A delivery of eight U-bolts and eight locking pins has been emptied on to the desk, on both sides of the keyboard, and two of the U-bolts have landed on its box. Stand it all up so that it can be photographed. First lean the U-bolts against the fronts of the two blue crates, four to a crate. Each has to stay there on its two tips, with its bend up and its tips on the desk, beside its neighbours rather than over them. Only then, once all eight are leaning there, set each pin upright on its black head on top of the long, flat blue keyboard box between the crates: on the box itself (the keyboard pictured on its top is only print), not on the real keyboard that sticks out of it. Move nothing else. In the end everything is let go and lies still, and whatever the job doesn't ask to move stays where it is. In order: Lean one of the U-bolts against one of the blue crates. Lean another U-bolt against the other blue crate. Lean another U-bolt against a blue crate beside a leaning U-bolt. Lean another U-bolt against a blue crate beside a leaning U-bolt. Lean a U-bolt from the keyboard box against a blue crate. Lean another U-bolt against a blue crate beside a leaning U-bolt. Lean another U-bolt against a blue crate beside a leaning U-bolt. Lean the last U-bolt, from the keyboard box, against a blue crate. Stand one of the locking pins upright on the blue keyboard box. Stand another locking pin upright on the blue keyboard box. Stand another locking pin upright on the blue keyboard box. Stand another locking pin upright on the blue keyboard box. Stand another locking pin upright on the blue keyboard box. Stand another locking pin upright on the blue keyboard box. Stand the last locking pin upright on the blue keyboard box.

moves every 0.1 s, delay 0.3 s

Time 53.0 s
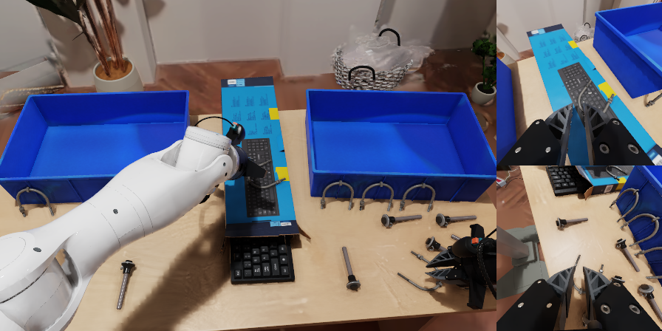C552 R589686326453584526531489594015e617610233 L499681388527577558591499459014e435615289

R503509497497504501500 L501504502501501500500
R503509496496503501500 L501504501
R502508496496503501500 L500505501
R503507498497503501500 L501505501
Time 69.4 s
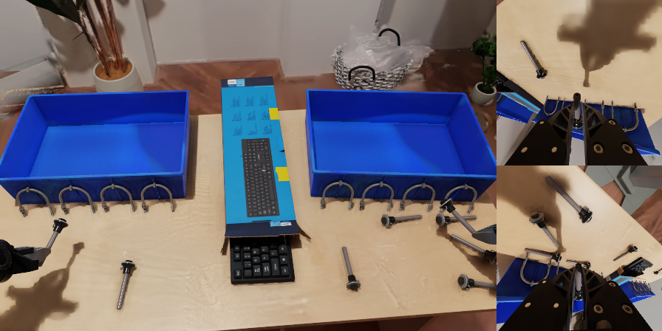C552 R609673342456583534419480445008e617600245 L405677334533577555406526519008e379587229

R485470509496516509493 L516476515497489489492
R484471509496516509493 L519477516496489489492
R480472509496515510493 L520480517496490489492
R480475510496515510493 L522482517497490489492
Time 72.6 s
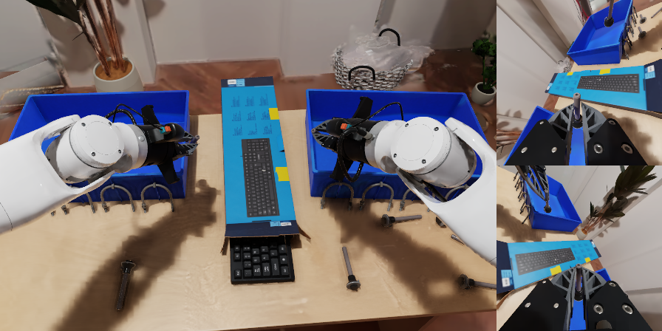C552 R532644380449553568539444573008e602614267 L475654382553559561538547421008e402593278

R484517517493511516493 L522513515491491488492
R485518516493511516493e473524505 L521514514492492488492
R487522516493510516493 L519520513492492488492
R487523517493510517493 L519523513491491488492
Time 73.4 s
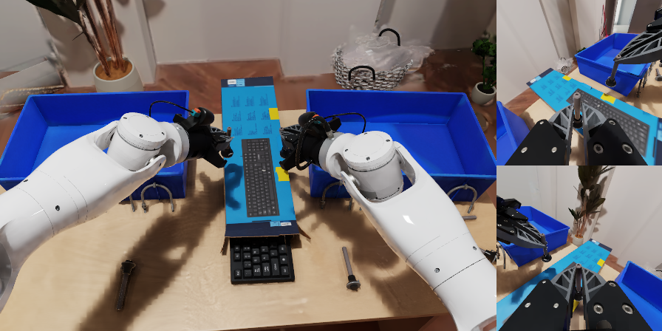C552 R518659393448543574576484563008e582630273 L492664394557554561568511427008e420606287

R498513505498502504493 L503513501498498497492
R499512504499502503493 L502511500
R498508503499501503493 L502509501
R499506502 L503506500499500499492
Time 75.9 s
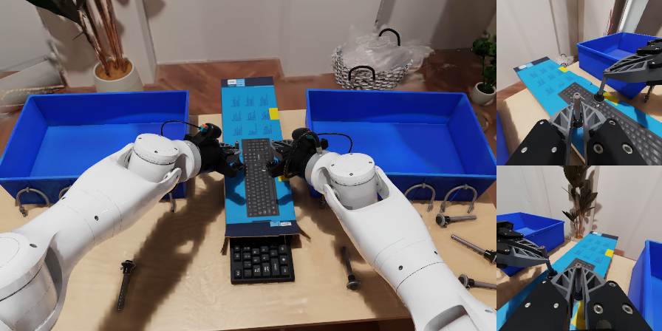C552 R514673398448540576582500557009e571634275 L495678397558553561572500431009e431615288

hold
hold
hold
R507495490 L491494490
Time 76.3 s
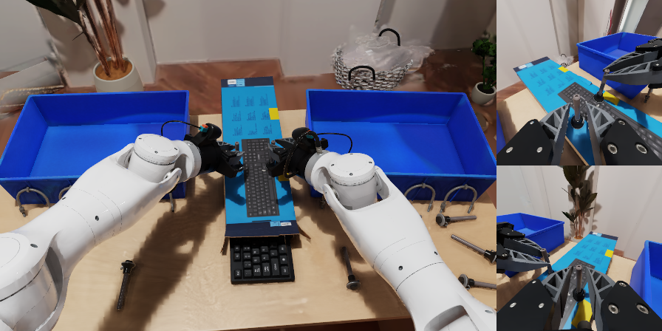C552 R514673398448540576582500557023e572635274 L495678397558553561572500431022e430614288

R514490481 L482488481
R522487477497502503500 L477491477503502505500
R524486477493504506500 L482496476506505510500
R522488482494504506500 L488499479506506509500
R524489484492504507500 L487498482507507511500
R528492482488506509500 L486499482508508514500
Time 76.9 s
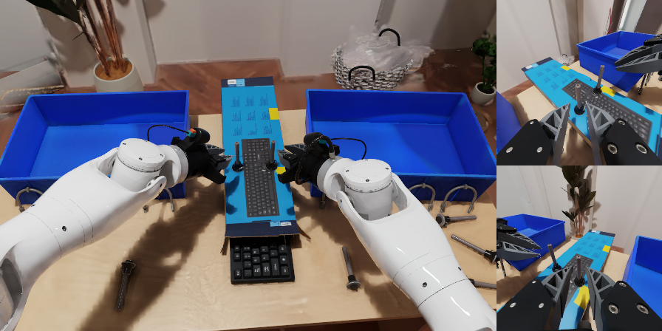C552 R520670390448542575583504555023e579636268 L489675390557554562571506430022e418613283

R521492491493505506500 L492499488505505509500
R519496490493505506500 L491500488505505509500
R523498485489506509500 L488501484507507514500
R531497484488508510500 L485501481508508516500
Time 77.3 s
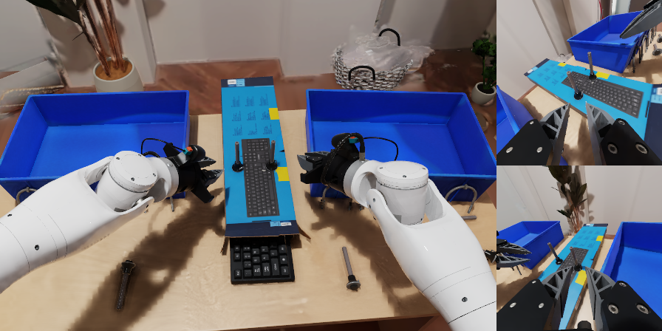C552 R530667383449546572586520548023e586637261 L484675382554557562561524425022e410609279

R531497484487509509500 L487500480508509515500
R531498483487509509500 L486501480508510515500
R530497483488509510500 L485501481508510516500
R531499483488510509500 L485501481507509516500e487493488
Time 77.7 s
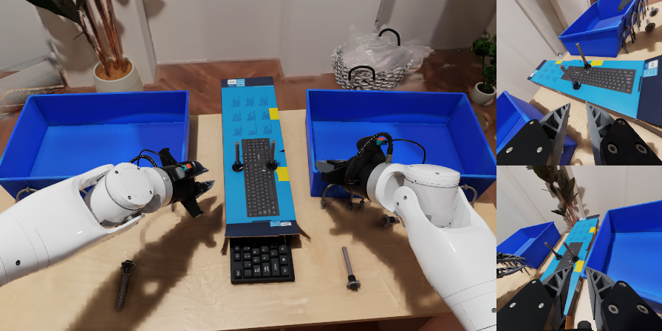C552 R539667377449552569586538535023e589638256 L479676376549561562547542422022e404605276

R530499484487510509500e510498488 L487501481507509515500e487494488
R529499484487510509500e513495490 L487502480506510514500
R532501483487510507500 L486503479506510515500
R529501482488510508500 L485501481506510516500
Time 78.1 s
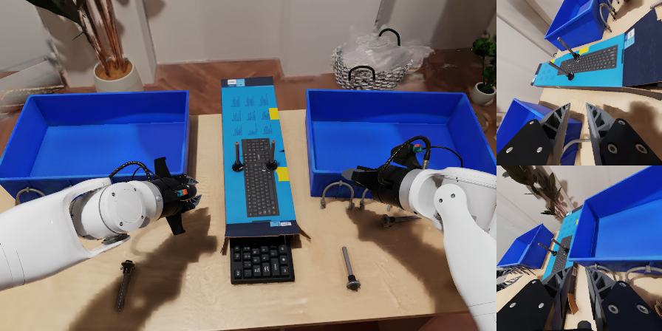C552 R551667369451558565583554515023e590640251 L474677368544564563524559423022e399601272

R530500483488510508500e517490488 L487502480506510516500
R532501483488511507500e521485488 L487501481506510515500
R533502483487511507500 L487502480505511515500
R531503482487511507500 L486502481505511516500
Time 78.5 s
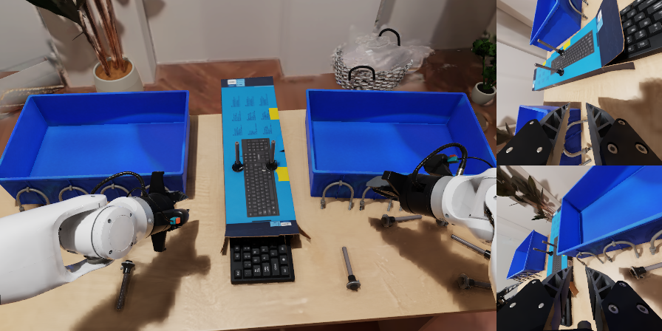C552 R563667362452564560576565492023e594639247 L468678360538568563498569427022e395598268

R532502483487512507500e525476488 L486502481505510515500
R532504482487512506500e526472487 L486502481505510515500
R534506481486512505500 L486502481504511515500
R531506481487512506500 L487502480504511515500
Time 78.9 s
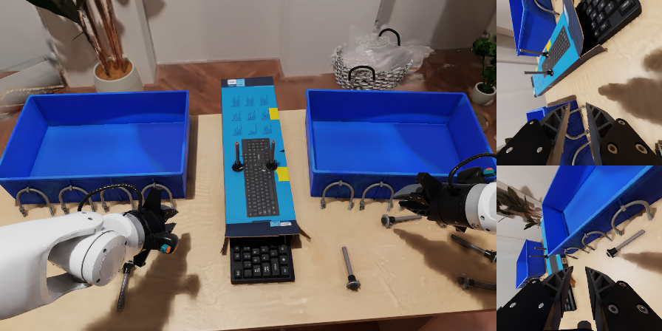C552 R574667354453569555564570468023e602633242 L463679352532571563471571435022e391594265

R532505482487513505500 L487502481504511515500e492496487
R532504482487513505500 L487502480503511515500
R532504483488513506500e511483493 L487503480503511515500
R532505483488513505500e508486493 L487503480503511515500
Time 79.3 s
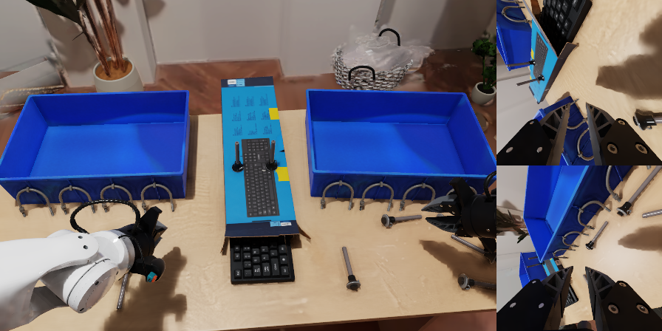C552 R586669347455575549551567445023e610624238 L457681344526573563445565447022e389591261

R532507481487513504500 L487503480503511515500
R531506482488514505500 L487503480502512515500
R532507483488514505500 L487503480502512515500
R531509483488514504500e497507500 L486502481502511515500
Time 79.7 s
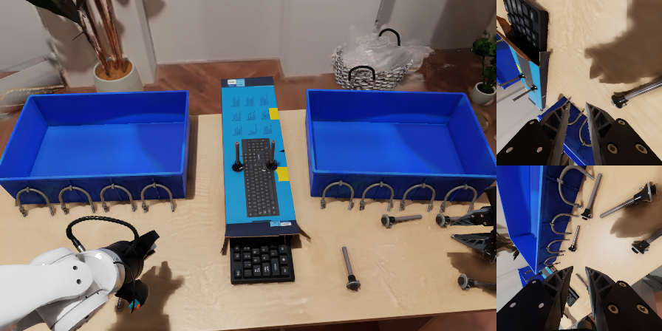C552 R598670339457580543534558426023e613618235 L452682336520575563424552461022e386589257

R530509483488515504500e495510501 L487503480502511515500
R527512485489515505500 L487503480501512515500
R527516485489515504500 L487505480501512515500
R523518487490512503500 L488504483501510513500
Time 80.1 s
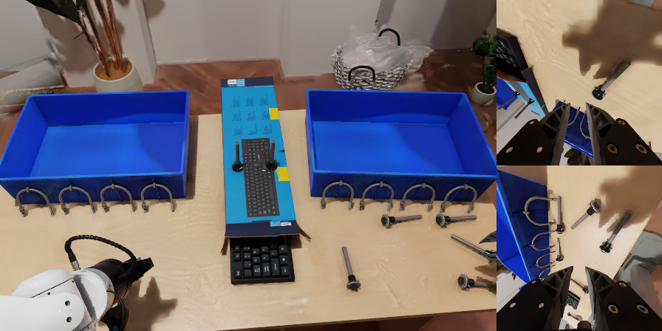C552 R611674332460584536515545412023e614617234 L446684328513577562409534477022e384587252

R517517490492509502500e494510507 L490505484500508510500
R513514493494508502500e492512506 L492503488500506508500e496503488
R509510496497506502500 L494502491500504506500
R506509499498504501500 L496505494500503504500
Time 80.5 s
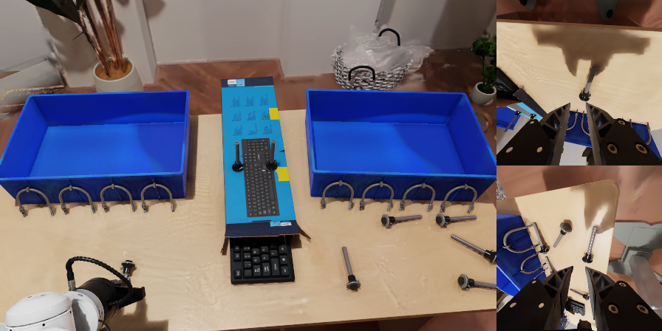C552 R621680326462588530496531405023e613619235 L441685321507578562401515493022e383587248

R503509500498503501500 L497508496500503503500
R501509501 L496509496499503503500
R501508500499502500500 L497508496499502503500
R500508500 L497507497500502503500
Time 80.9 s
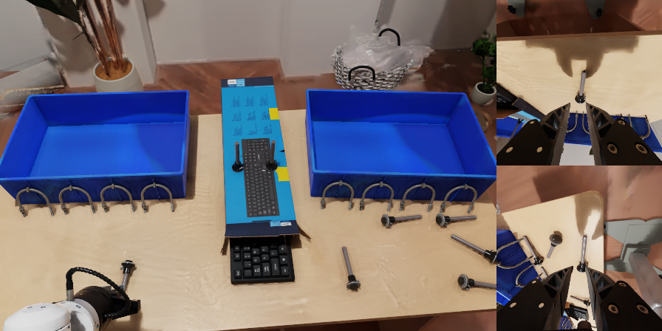C552 R624685324463588528489526404023e611622237 L439687318505578562400506500022e382588246

R500508500499502500500e495508504 L497507497500502503500
R500509500498502501500e494508505 L497507497500502502500
R500504502 L498504498
L499502499
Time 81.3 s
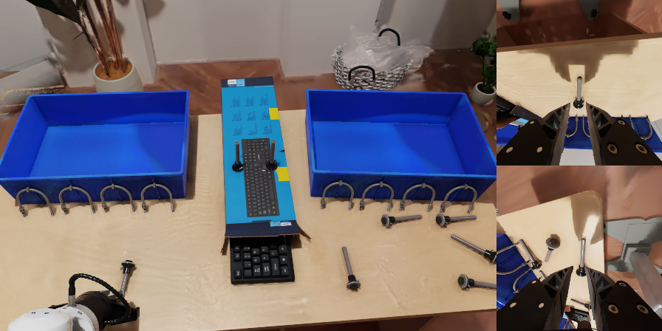C552 R624688324463589528487525404023e611623238 L438689317504579562400502503022e382588247

hold
hold
hold
R499508501 L500508503
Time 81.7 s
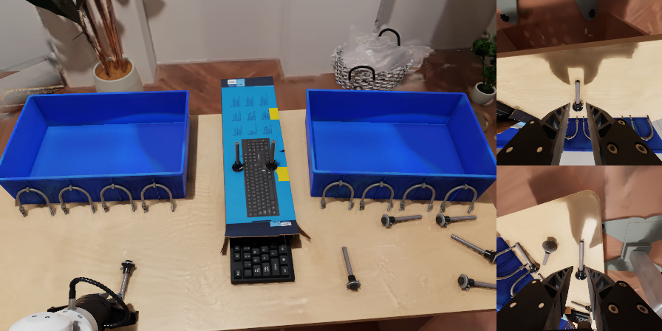C552 R624690324463589528485524404023e609624239 L437691316503579562400501505022e383589248

R497514502 L500514507
R496514502 L501515507
R498508501 L501509504
R499507501 L501508503
R499508502 L500508503500501500500
R498508502 L500508503
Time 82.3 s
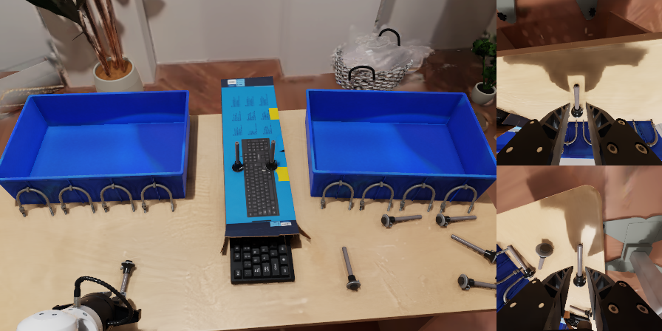C552 R623694324463589527486523404023e608626240 L437695319503579562400501505022e384590252

R498506502 L500506502
R499505501 L501505502
R499506501 L501506502
R499505501 L501505502
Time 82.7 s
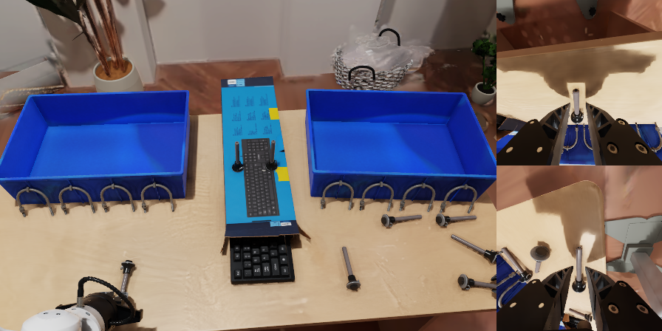C552 R622697325463589527486523404023e607627241 L437698320504579562400500505022e385591255

R499504501 L500504501
R500501501501500500477 L500502501500500500478
R500500501501500500477 L500501501500500500478
R500500500500500500489 L501500501500500500490
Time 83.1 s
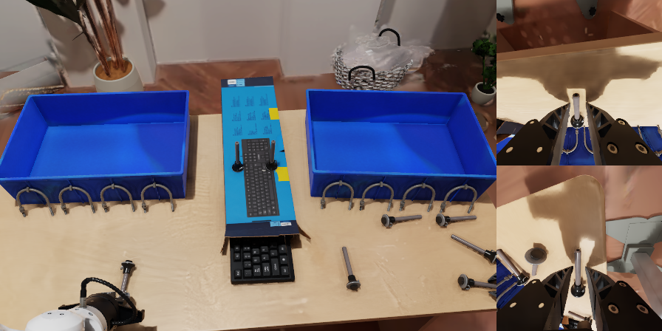C552 R622699325463589527486523404023e607627242 L437700320504579562400500506022e386591257

R500500500500500500494 L501500500500500500492
R500500500500500500494 L500500500500499500492
R500500500500500500494 L500500500500499500492
hold
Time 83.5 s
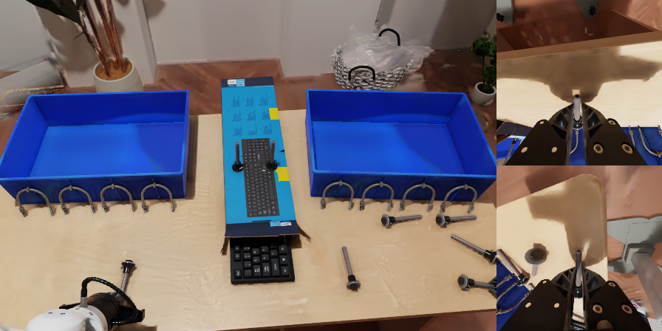C552 R622699325463589528486524404008e607627242 L437700321504579562400500506008e386592257

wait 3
R500488501501499499494 L501486500499499498492
R499476501 L501473500499498497492
R492466507506495498494 L504464509501493491492
R483464511510491496494 L507464513500489485492
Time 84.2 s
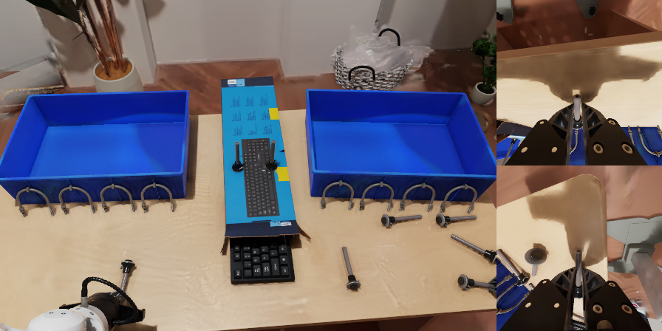C552 R622699325463589528486524404008e607627241 L437700320503579561400501505008e386591256

R476469514512489495494 L510468515500488484492
R474475515513489494494 L510472517500488484492
R471483515513489494494 L513477517499489484492
R469487515513488493494 L512479519499489484492
